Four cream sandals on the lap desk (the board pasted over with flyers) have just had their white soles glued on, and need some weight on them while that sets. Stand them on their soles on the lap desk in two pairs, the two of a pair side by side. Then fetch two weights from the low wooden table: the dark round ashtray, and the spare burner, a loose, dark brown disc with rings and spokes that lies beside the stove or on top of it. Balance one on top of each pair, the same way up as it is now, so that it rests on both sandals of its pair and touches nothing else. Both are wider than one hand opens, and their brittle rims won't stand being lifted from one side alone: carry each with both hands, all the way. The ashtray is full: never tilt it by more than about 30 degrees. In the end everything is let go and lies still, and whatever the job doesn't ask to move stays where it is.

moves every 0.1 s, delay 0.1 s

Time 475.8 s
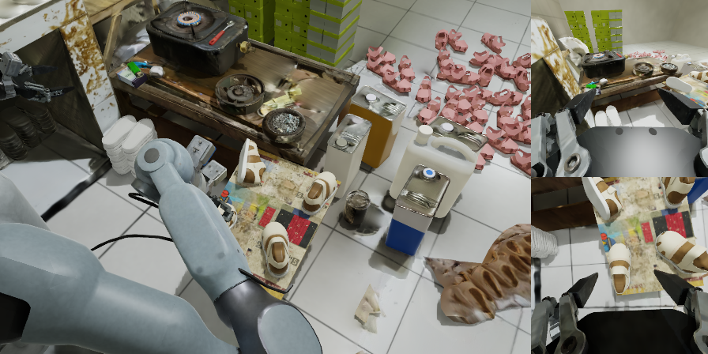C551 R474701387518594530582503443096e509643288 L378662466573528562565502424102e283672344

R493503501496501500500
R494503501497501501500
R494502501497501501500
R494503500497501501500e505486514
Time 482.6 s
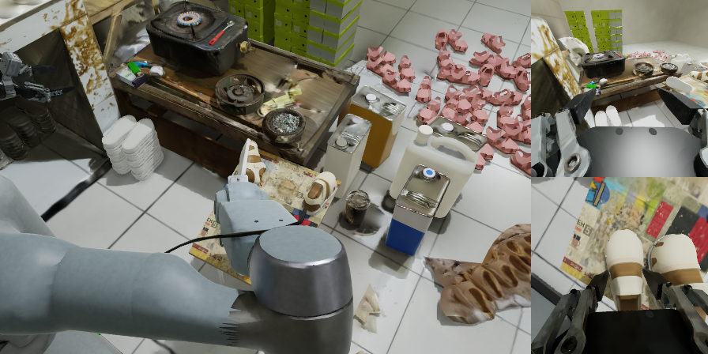C551 R491724375497596527599501510062e514593287 L378662466573528562565502424102e283672344

hold
hold
hold
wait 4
R500500501500500500514
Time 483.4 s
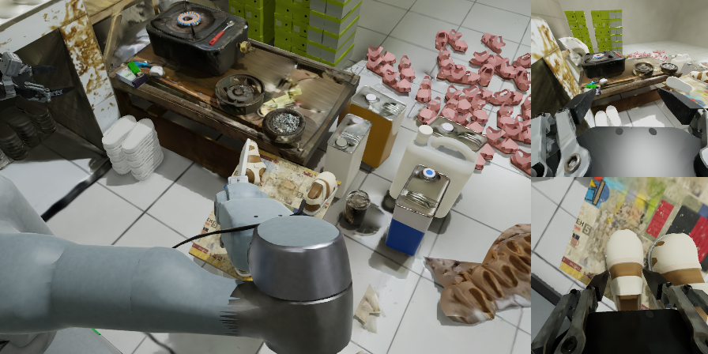C551 R491723375497596527599500510062e514592289 L378662466573528562565502424102e283672344

R500500501500500500514
R500500500500499500512
hold
hold
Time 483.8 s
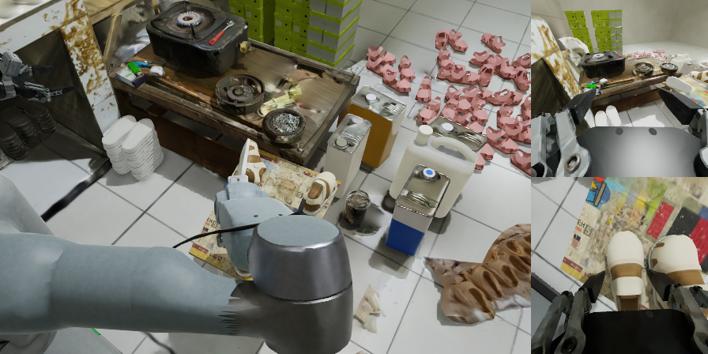C551 R491723376497596527599500511075e513591289 L378662466573528562565502424102e283672344

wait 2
R500494499
R500488498
R499475499
R499466498e492477485
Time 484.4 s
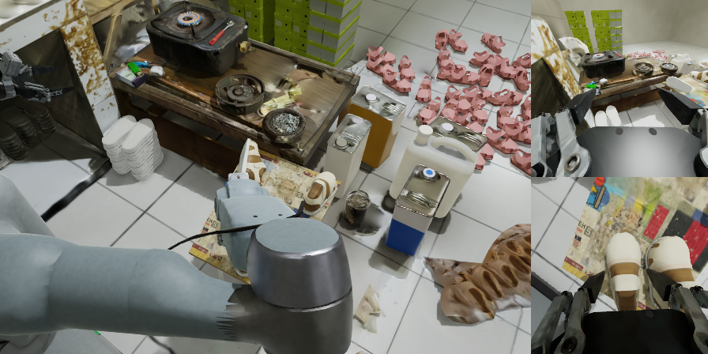C551 R492718375497596526599500511075e512589287 L378662466573528562565502424102e283672344

R500464511502501502500e492472498
R503467520502501503500
R507479529501501505500
R508489535501502505500
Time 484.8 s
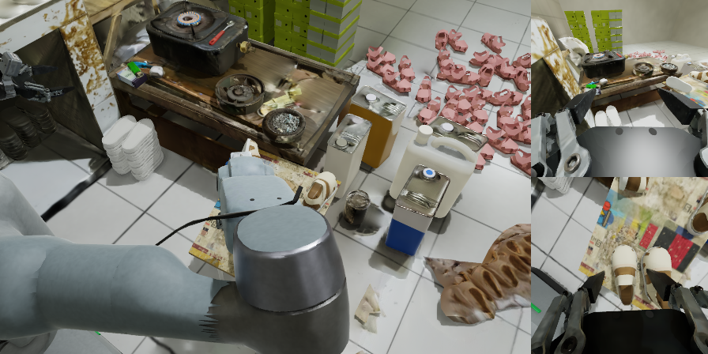C551 R491706381492596528599506510075e510581288 L378662466573528562565502424102e283672344

R509495533501502504500e497483537
R507497533501502505500e496482540
R510498534501502505500
R510499535501502505500
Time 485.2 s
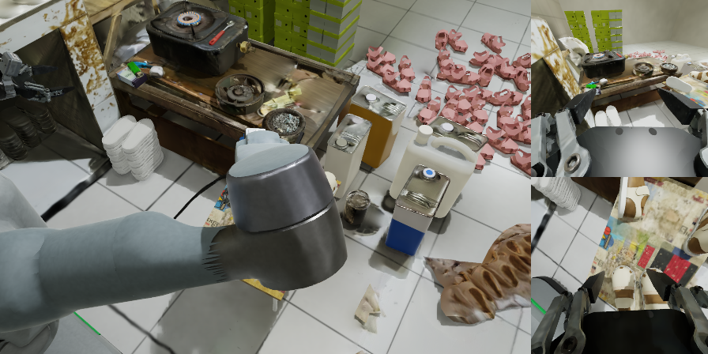C551 R494704395485594529599513507075e509576302 L378662466573528562565502424102e283672344

R507499523501501503500e494491528
R506499524500501502505e492489532
R507499529499502503505
R509498536499502505500
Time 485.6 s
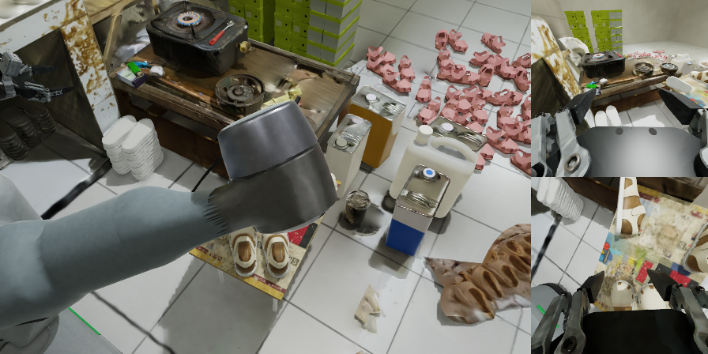C551 R496704407481593530598519506079e507574315 L378662466573528562565502424102e283672344

R507499522500501503500e491495529
R507499524500502502507e488494531
R507499528498502503507
R509499534499501503505
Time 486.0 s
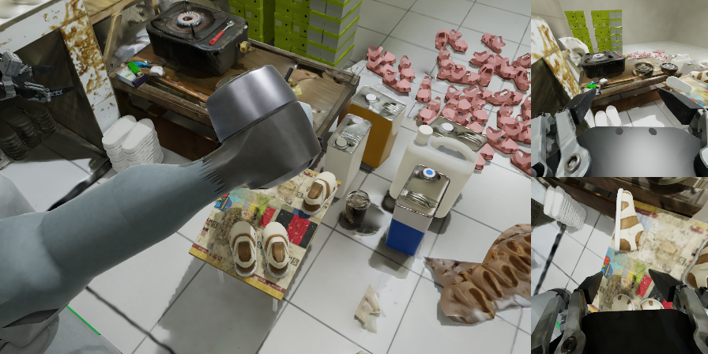C551 R497703418476593529597524503085e504574327 L378662466573528562565502424102e283672344

R507499524499501502500
R505499519499501502506e487499527
R503499519499501503506e484497529
R507500517
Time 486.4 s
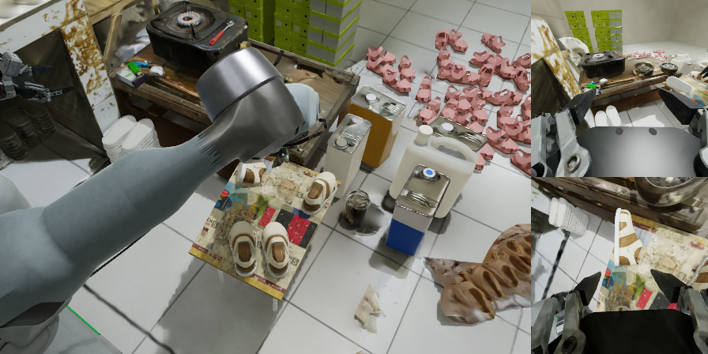C551 R498702427472592528596529502090e501576338 L378662466573528562565502424102e283672344

R507500513500501501500
R503500510
R501500509499501501500e487498519
R499499506e485494519
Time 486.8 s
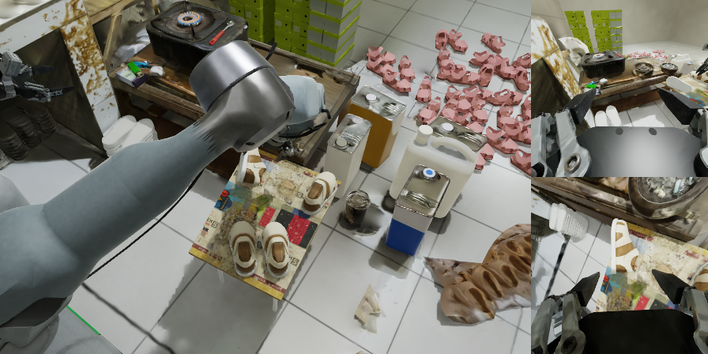C551 R500703432470591528595531500091e498577344 L378662466573528562565502424102e283672344

R503500504
R504500505500500501500
R501500508
R502500507e492502512
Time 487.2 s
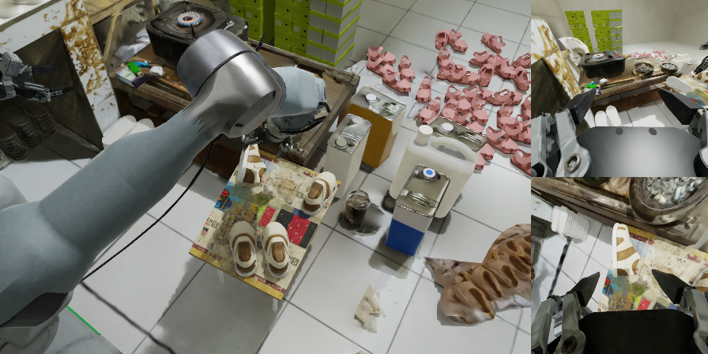C551 R501703434470591527595531500091e494577348 L378662466573528562565502424102e283672344

R500499505e490498511
hold
hold
hold
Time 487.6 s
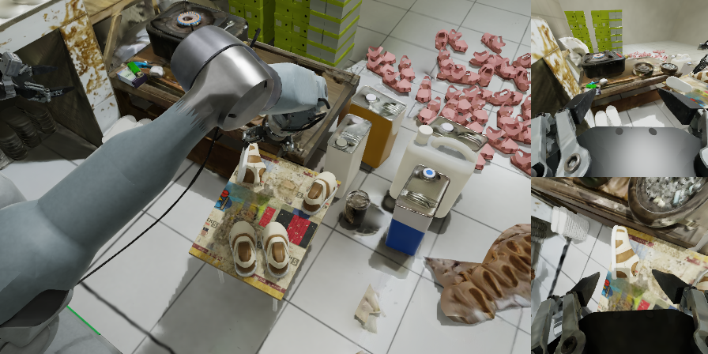C551 R501703435470592527595531501091e492577351 L378662466573528562565502424102e283672344

hold
R497507502500503501500
R495514503500505501500
R492526503499505500500
R490530504499505500500
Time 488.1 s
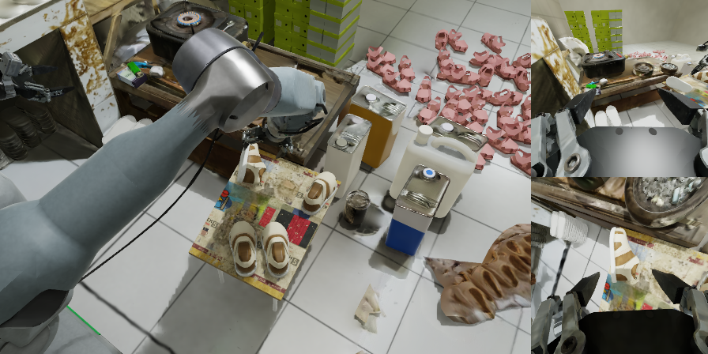C551 R500707437472591529595531495091e493580352 L378662466573528562565502424102e283672344

R490526503499503501500
R492520503
R495517505
R495514505
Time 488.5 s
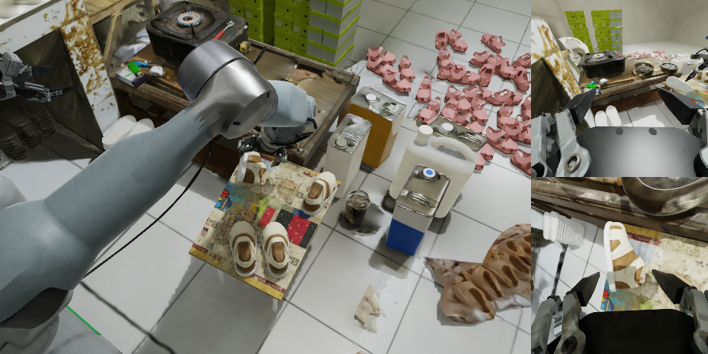C551 R497716438471591529594532492091e493585355 L378662466573528562565502424102e283672344

R497512503
R498509503
R498508502
R497507502
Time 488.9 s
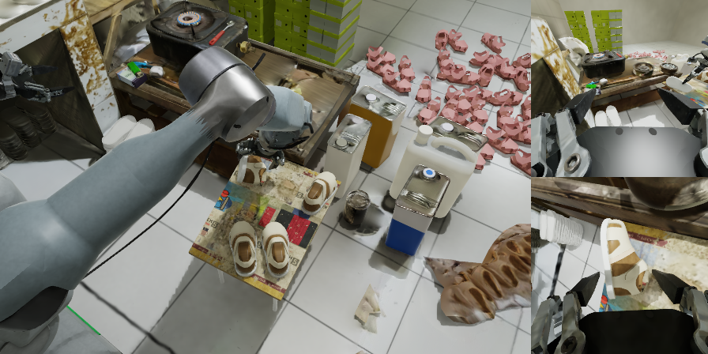C551 R496720439471591529594532492091e492588357 L378662466573528562565502424102e283672344

R497508502
R498508503
R498507502
R499503501500501500460
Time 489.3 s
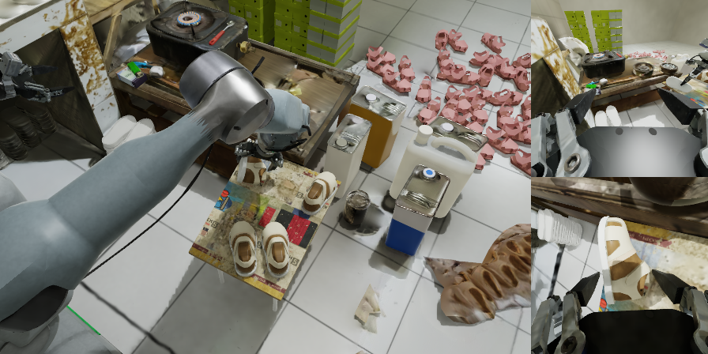C551 R495723440471591529594532492091e492590358 L378662466573528562565502424102e283672344

R499501500500501500460
R499501500500500500460
R499501500500500500472
R499501500500500500472
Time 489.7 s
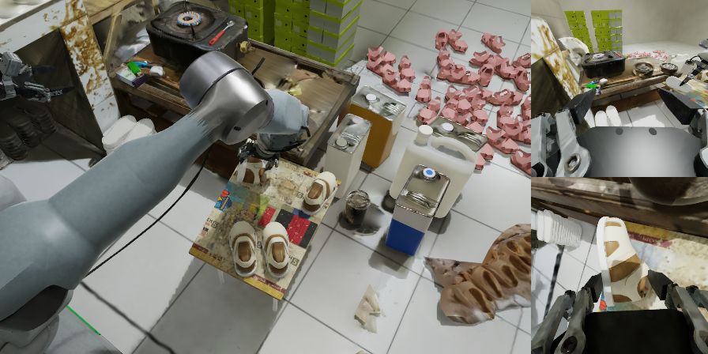C551 R495723440472591529594532491070e492590358 L378662466573528562565502424102e283672344

R499501500500500500472
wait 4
R500496500
R500491499500500499490
R503486498501499495490
R507481498502499492490
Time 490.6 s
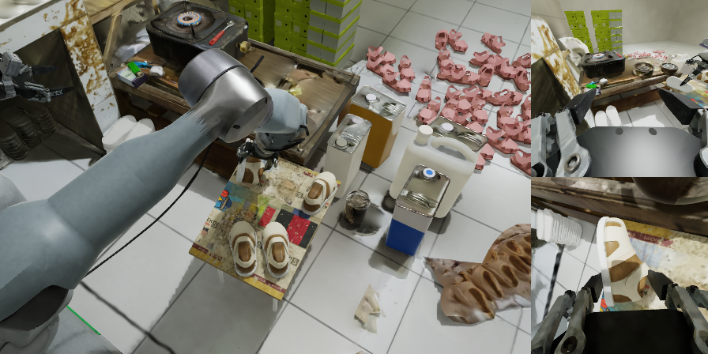C551 R495721440475592529595529492070e491587357 L378662466573528562565502424102e283672344

R509484495502499488490
R511490493501499484490
R510494490501498482490e499480490
R509495491502498482490e502485488
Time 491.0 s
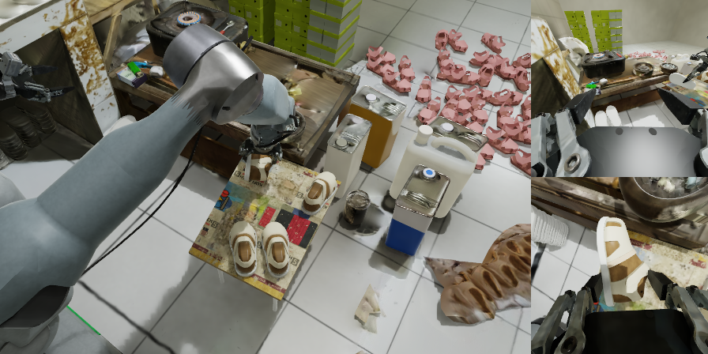C551 R501716438496595531600506494070e489577355 L378662466573528562565502424102e283672344

R508495491502499483490
R508495492502498482490
R509495492501497481490e499495497
R511496491500498481490e504501496
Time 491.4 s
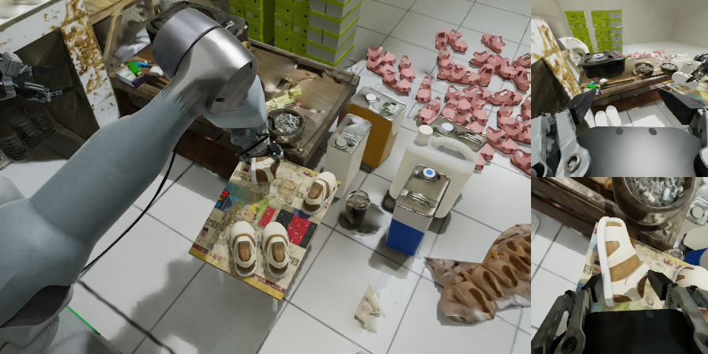C551 R507714434522591534597478496070e487573354 L378662466573528562565502424102e283672344

R509497494500499482490
R509498495499498482490
R510497495499497482490e500511507
R513497494499498481490e507518504
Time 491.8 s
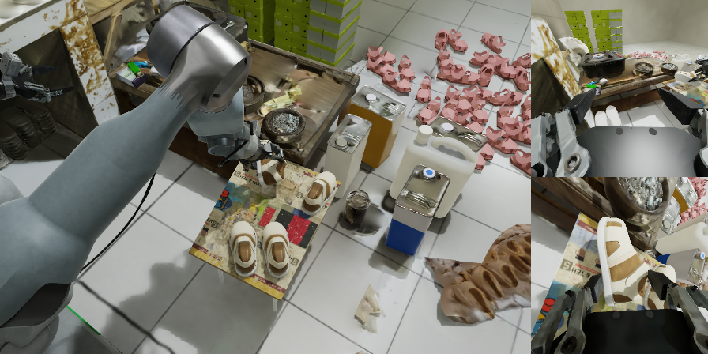C551 R512712433546582535587451499070e485575357 L378662466573528562565502424102e283672344

R510499495499499482490
R509498497498498481490
R512497497498498481490e503526510
R514497495498499481490e511532504
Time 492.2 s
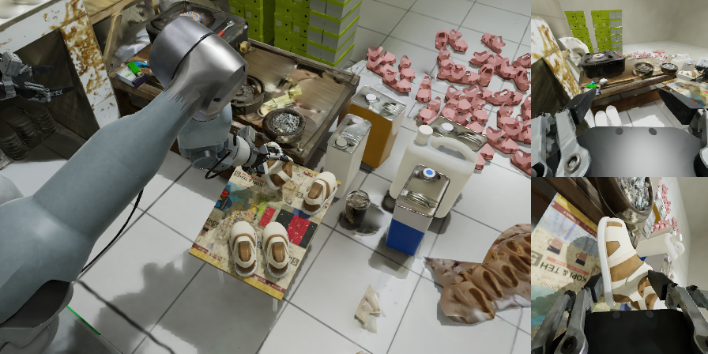C551 R517710431566566535570429502070e484582362 L378662466573528562565502424102e283672344

R511502495499500483490
R509503499500498484490
R507505500500499489490e508530501
R507506499499500494490e516528492
